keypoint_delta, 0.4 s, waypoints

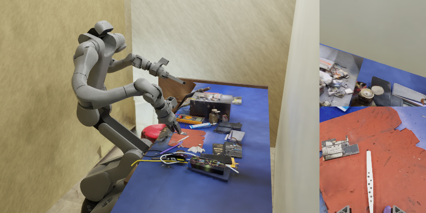R 94 740 1621, 38 81 44, 76 -1 -65, 38. L 153 560 1997, 88 37 -29, -19 -30 -94, 119. Camera 825, 0 34 94, 100 0 0

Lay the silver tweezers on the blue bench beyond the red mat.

R521499502491502496488502507
